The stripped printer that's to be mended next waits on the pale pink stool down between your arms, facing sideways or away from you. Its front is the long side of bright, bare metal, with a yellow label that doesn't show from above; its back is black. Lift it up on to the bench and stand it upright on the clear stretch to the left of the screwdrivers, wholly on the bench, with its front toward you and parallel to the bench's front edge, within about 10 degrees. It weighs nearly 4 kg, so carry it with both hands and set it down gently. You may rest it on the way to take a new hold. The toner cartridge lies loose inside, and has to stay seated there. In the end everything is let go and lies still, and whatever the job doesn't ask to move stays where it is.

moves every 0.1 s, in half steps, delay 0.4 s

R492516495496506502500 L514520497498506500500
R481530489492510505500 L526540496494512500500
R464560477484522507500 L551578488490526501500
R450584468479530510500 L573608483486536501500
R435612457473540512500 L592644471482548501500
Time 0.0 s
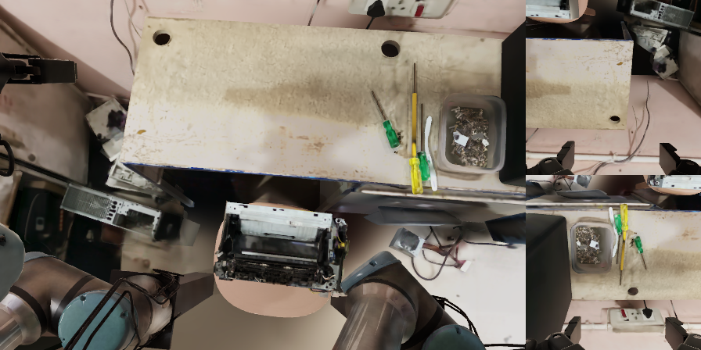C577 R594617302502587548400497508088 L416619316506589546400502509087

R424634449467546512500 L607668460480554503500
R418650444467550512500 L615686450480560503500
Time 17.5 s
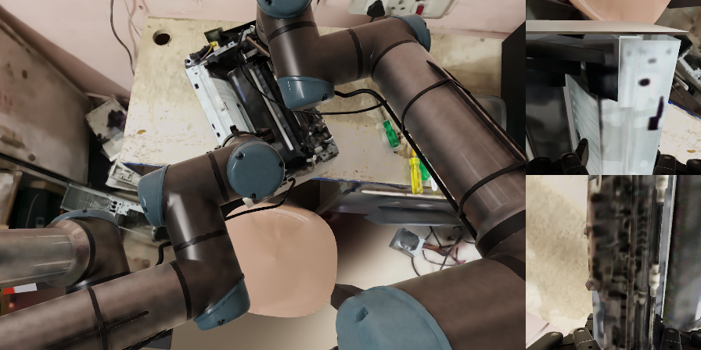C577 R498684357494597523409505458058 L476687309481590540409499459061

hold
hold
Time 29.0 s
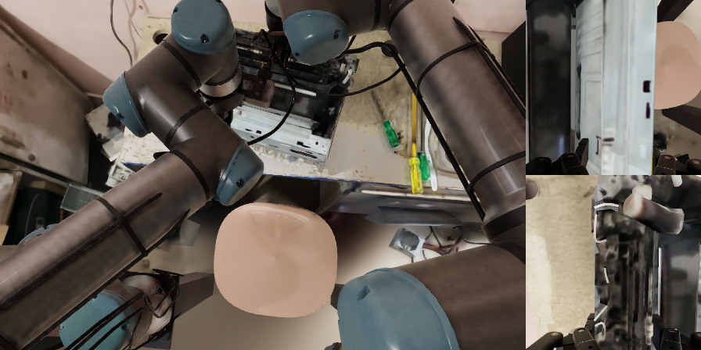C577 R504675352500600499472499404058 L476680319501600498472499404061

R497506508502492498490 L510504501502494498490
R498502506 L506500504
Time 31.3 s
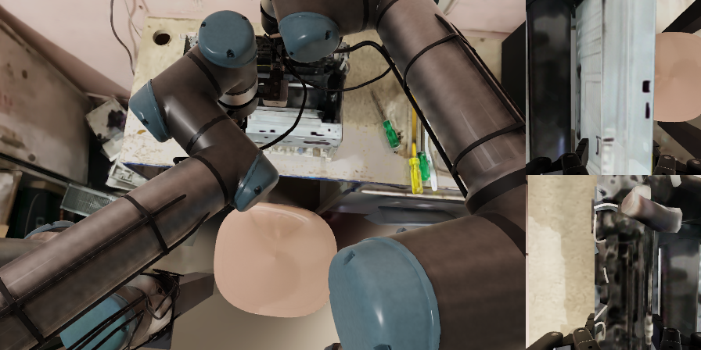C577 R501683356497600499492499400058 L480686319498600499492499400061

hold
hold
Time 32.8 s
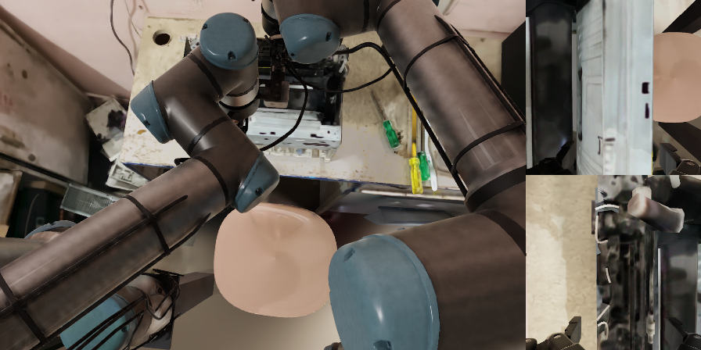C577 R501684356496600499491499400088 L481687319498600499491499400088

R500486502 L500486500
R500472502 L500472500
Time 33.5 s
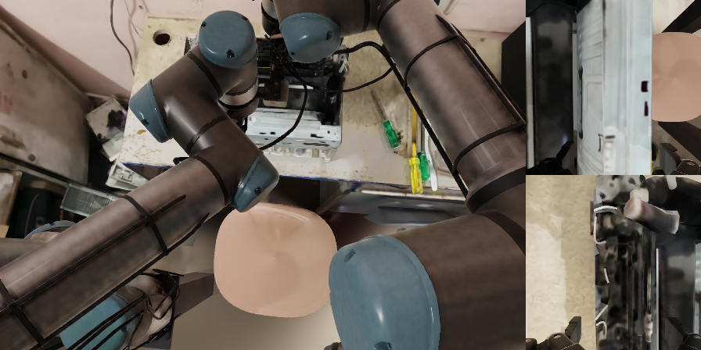C577 R501683356496600498491498400088 L481685319498600499491499400088

R500348500 L500350498
R500364500 L500364498
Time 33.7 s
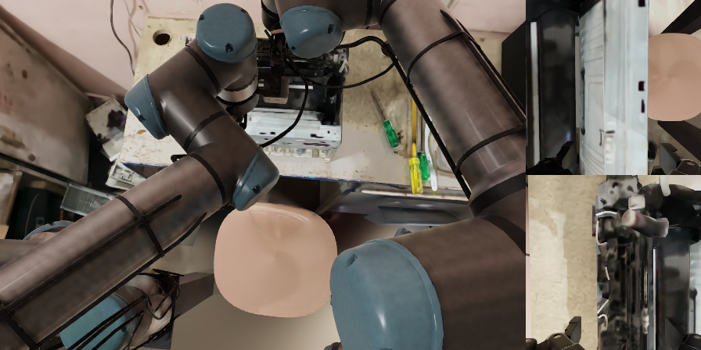C577 R501679356496600498491498400088 L481681319498600499491499400088

R500380500 L500380498
R500414500 L500416498
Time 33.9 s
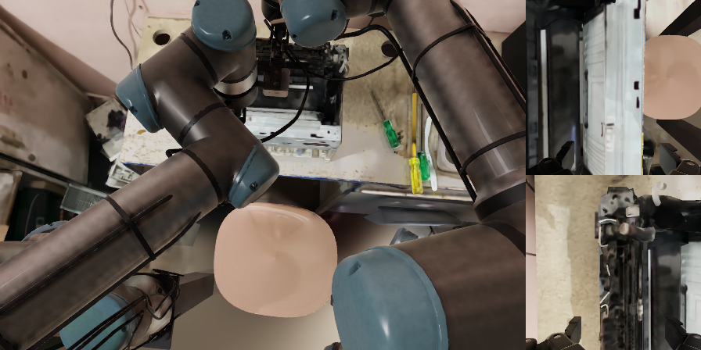C577 R501671356496600499491498400088 L481674319498600499491499400088

R500444500 L500446500
R500468500 L502470500
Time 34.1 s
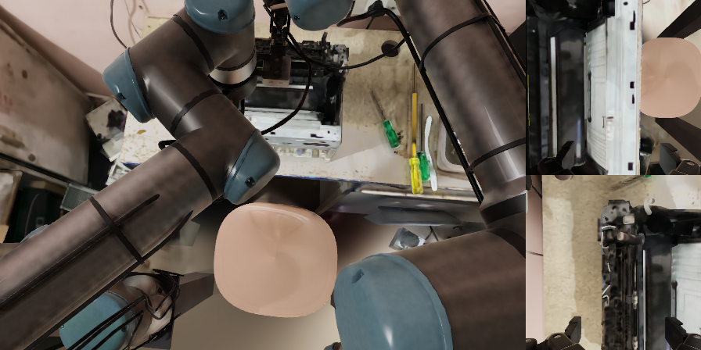C577 R501660356496600499491498400088 L481662319498600499491499400088

R500484500 L502486500
R500492500 L502494500
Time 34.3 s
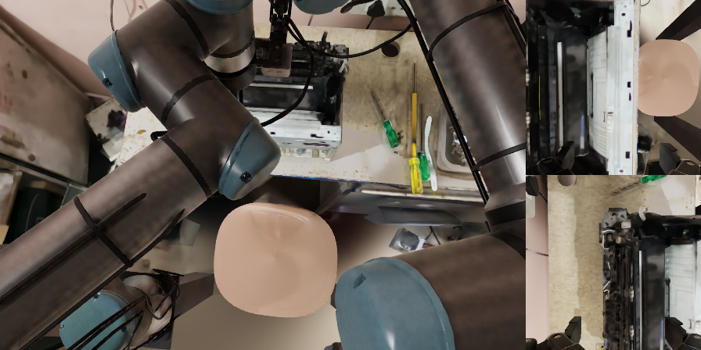C577 R501655356496600499491498400088 L481657319498600499491499400088

R500496502
hold
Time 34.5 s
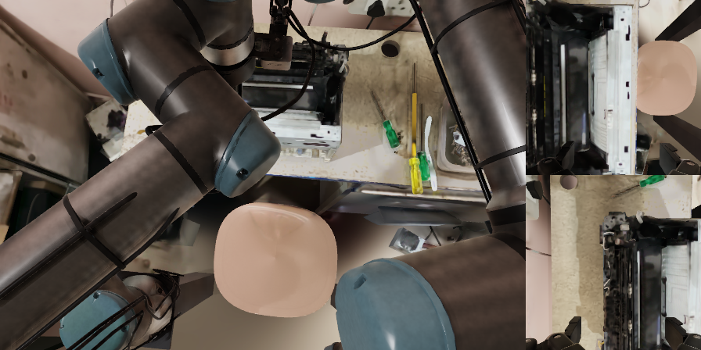C577 R501651356496600499491498400088 L480653319498600499491499400088

hold
hold
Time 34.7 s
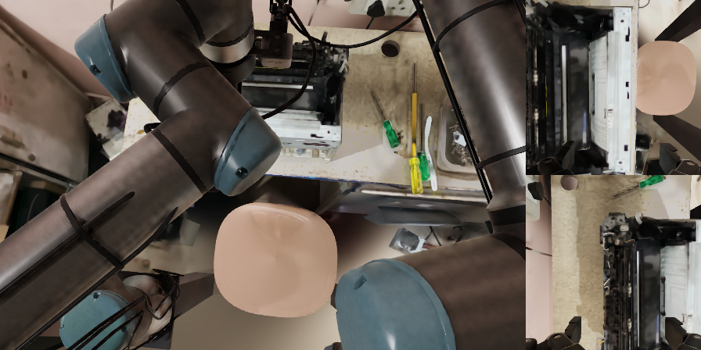C577 R501649356496600499491498400088 L481652319498600499491499400088

hold
hold
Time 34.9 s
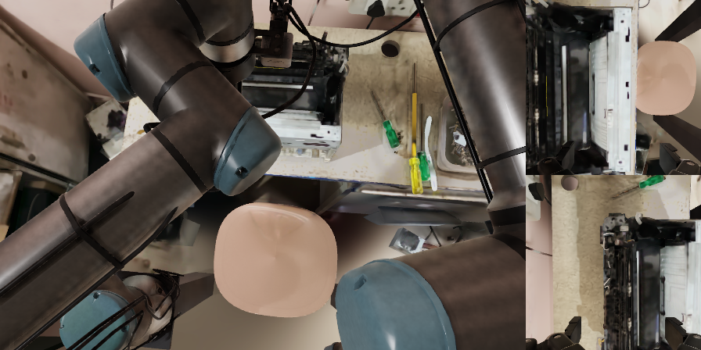C577 R501649356496600499491498400088 L481652319498600499491499400088

hold
hold
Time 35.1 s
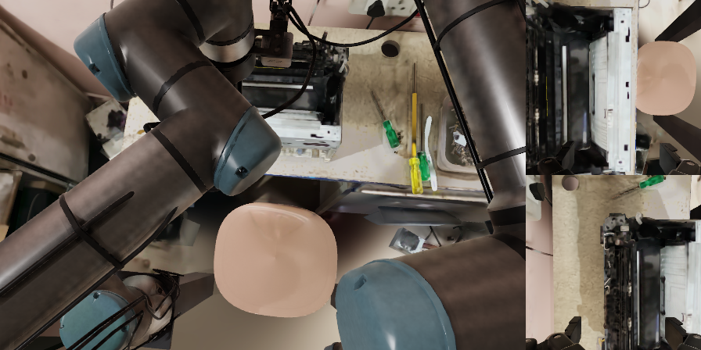C577 R501649356496600499491499400088 L481652319498600499491499400088

hold
hold
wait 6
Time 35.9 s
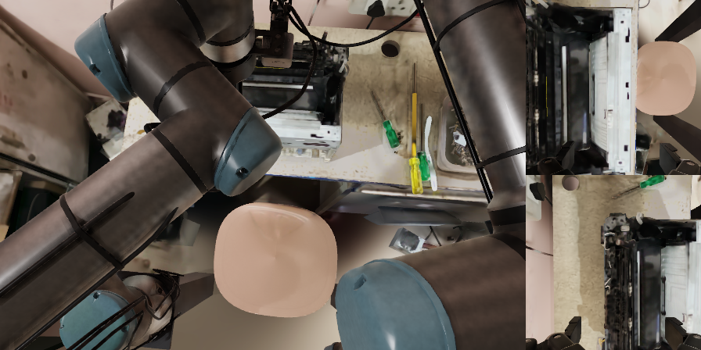C577 R501649356496600499491499400088 L481652319498600499491499400088

hold
hold
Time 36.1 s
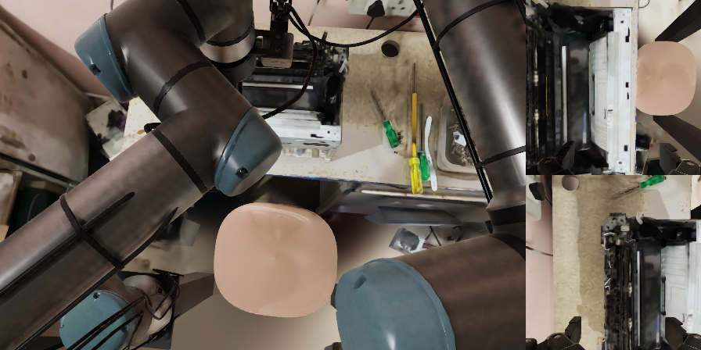C577 R501649356496600499491498400088 L481652319498600499491499400088

hold
hold
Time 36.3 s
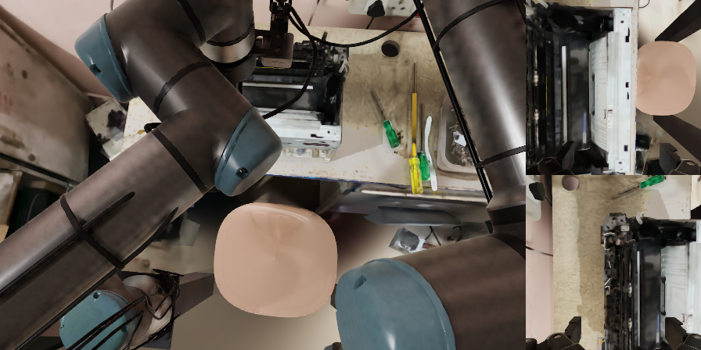C577 R501649356496600499491498400088 L481652319498600499491499400088

done
